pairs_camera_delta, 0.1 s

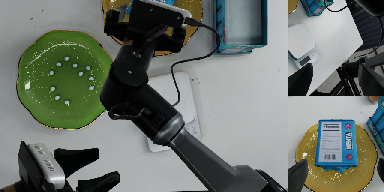R 12 -160 630, 19 -66 72, 97 26 -2, 99. L -69 117 518, 83 -26 49, 56 41 -72, 63. Camera 805, -2 0 -100

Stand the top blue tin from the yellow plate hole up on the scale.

R: position x=-2 y=-1 z=-1 rotation rx=+1.5 ry=+0.5 rz=+1.2 grip=+1 | L: position x=+0 y=+0 z=+0 rotation rx=+0.0 ry=-0.1 rz=+0.0 grip=+1
